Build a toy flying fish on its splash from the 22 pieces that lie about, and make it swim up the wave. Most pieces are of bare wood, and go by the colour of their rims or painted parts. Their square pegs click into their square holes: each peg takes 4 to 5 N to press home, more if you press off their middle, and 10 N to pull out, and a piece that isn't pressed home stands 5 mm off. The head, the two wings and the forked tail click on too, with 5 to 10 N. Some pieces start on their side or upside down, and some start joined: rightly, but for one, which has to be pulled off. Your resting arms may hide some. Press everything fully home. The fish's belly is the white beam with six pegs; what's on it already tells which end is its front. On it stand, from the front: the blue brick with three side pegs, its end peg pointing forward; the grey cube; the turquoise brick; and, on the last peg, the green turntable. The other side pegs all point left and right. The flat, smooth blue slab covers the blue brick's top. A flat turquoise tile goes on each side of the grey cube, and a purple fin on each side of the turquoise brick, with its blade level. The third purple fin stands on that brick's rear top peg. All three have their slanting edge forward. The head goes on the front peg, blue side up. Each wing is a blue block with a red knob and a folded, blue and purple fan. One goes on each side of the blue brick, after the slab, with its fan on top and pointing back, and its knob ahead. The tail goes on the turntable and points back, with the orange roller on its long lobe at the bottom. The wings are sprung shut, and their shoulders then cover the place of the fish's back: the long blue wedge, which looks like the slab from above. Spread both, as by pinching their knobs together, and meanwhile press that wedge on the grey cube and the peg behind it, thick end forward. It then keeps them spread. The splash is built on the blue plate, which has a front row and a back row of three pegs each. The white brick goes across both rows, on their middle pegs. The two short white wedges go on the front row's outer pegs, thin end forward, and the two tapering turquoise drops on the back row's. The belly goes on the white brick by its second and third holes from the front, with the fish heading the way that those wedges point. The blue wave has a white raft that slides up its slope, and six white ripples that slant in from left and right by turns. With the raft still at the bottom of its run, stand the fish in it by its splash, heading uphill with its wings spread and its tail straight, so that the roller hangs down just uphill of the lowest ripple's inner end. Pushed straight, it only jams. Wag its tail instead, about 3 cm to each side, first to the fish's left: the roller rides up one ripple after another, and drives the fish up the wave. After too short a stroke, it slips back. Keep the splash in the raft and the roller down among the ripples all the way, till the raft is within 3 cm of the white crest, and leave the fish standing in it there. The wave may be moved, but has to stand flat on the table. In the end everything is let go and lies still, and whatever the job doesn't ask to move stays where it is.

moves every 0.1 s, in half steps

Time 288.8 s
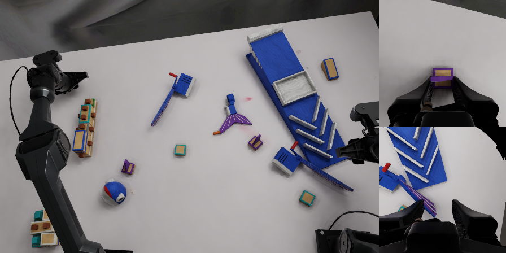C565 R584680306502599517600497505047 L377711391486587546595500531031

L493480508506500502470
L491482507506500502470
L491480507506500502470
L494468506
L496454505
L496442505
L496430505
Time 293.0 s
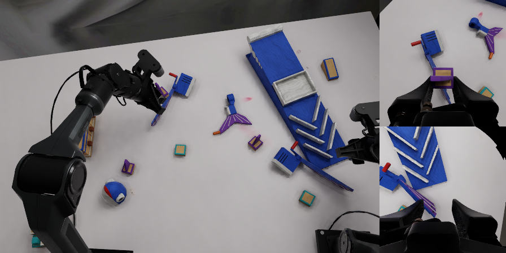C565 R584680306502599517600497505047 L462685357538588529562500421031

L550546490504520499490
L560556487504522499490
L546542491503516499490
L541540493503514499490
L535538497504512499490
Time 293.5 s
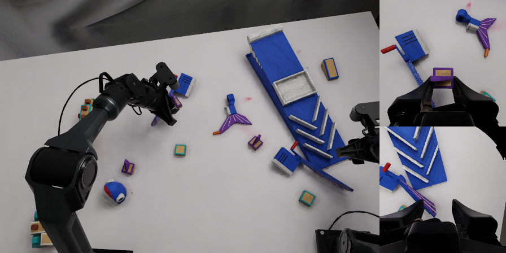C565 R584680306502599517600497505047 L470695354541588524552500414031

L533540497504512499490
L529536495503510499490
L526528499503508499490
L522522499503506499490
L519514500504504499490
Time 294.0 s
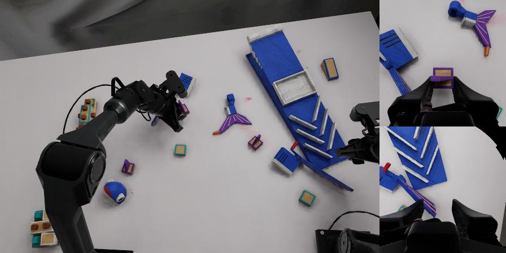C565 R584680306502599517600497505047 L474702353542588522547500412031

L515512501
L511512504
L509514503503502499490
L509516503
L508514503
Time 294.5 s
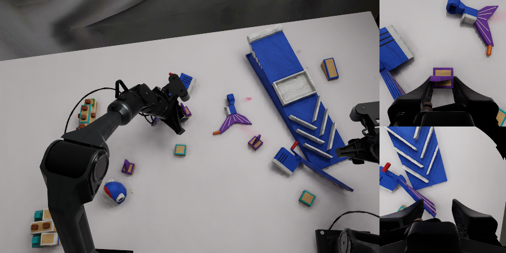C565 R584680306502599517600497505047 L475706353543588522545500411031

L508506503
L508500503
L507498505
L507498505
L507498505
L507496505
L507496505
L505496504
L505496504
L505496504
L505496504
L505496504
L503496503
L503498503
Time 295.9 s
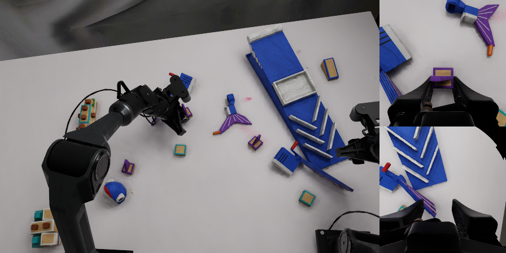C565 R584680306502599517600497505047 L476707353543588522545500411031

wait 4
L501504503
L501510503
L500512500
L500514500
L501516498
L499516497
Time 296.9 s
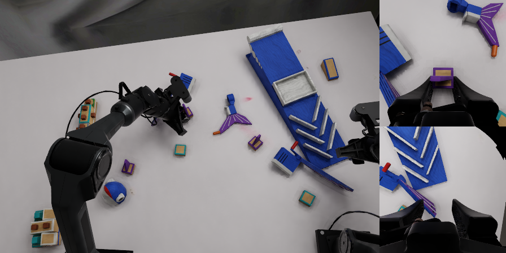C565 R584680306502599517600497505047 L477709354543587523545501411031

L498514495497502501490
L498510495
L498508495
L498504495
L498502495
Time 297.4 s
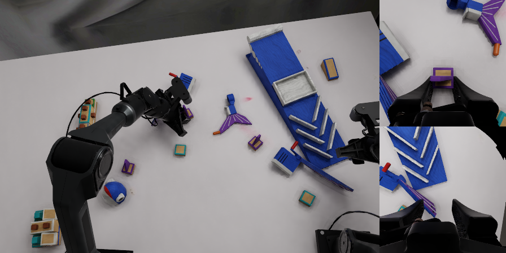C565 R584680306502599517600497505047 L477710353543587522545501411031

L499502496
L498502495
L498502495
L499502496
L499502496
L498502495
L498502495
L499502496
L499502496
L498502495498500499518
L498502495498500499518
L498502495498500499514
L498502495
L498502495
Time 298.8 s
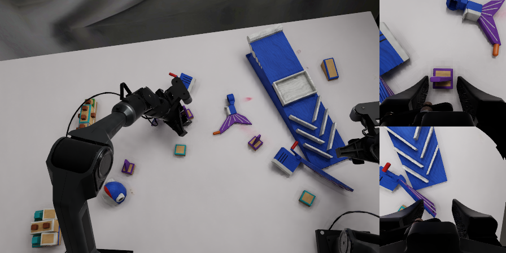C565 R584680306502599517600497505047 L477710353543587523544501410047

L498502495
L488488492
L479472486
L472460482
L471450481
L464444477497494503500
L461442467494486504500
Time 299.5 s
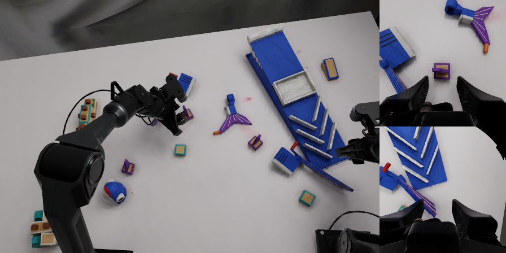C565 R584680306502599517600497505047 L473702351543587523545502411047

L454442456492478506500
L446442449492472506500
L446448449490472505500
L441456445490468505481
L436462440489466507481
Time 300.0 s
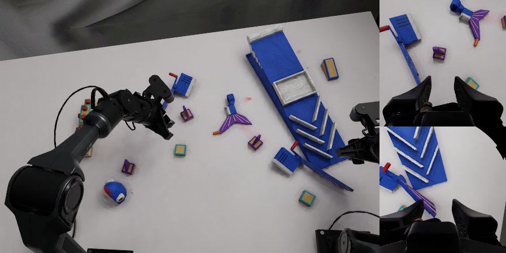C565 R584680306502599517600497505047 L465691342536590526560499420033

L445474447491470507491
L443482446491468507500
L436486441489466507500
L445490451492470506500
L441492450492468506500
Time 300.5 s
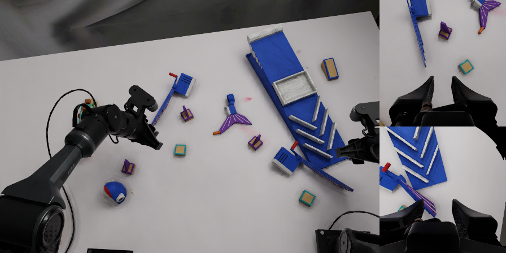C565 R584680306502599517600497505047 L455688332527592528575498433029

L438492442491466507500
L445494451494472506500
L442502448492470506500
L438508442491466507500
L448510450492470506500
